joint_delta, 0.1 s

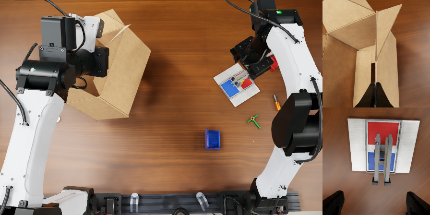R joints 1 117 103 -74 -1 58, 400 -236 137, 2 2 -100, -85 -53 -3, 64. L joints -5 82 81 -50 13 1, 373 174 280, 57 -30 -76, -26 -95 18, 3. Camera 32 32 908, 30 -1 -95, -2 -100 0

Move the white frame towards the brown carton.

R488501491495510498501 L379401456515283454497
